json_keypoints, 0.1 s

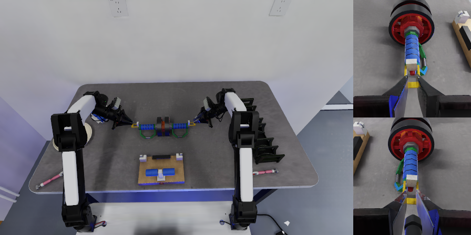R 460 -162 91, -7 81 -58, 100 2 -8, 11. L 453 185 91, -4 -81 -58, -100 -2 8, 11. Camera -126 -53 815, 64 -1 -76, -1 -100 0
{"right": {"points": [468.1, -259.3, 160.3, 444.7, -161.9, 92.4, 475.5, -161.2, 89.8]}, "left": {"points": [456.8, 282.2, 161.0, 436.9, 184.6, 92.2, 468.2, 185.2, 89.5]}}

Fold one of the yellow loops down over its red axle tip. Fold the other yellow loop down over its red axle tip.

{"right": {"points": [471.6, -255.6, 158.5, 445.8, -156.8, 93.6, 476.0, -156.2, 89.6]}, "left": {"points": [459.6, 279.3, 157.2, 437.4, 179.7, 92.3, 468.3, 180.4, 88.1]}}
